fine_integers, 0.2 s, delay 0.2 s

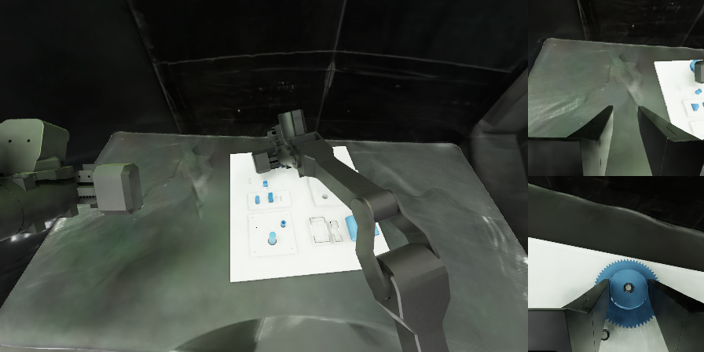R 613 -37 32, 65 22 -73, 33 -95 0, 30. L 352 253 268, 75 0 -66, 2 -100 2, 21. Camera 153 -3 551, 59 2 -81, 2 -100 -1
61267,-3654,3190,-27723,-4653,-11044,3042,35173,25337,26750,28524,434,12804,2124

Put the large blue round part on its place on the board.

61259,-3638,3095,-27731,-4654,-11029,4388,35174,25337,26750,28544,466,12792,2137
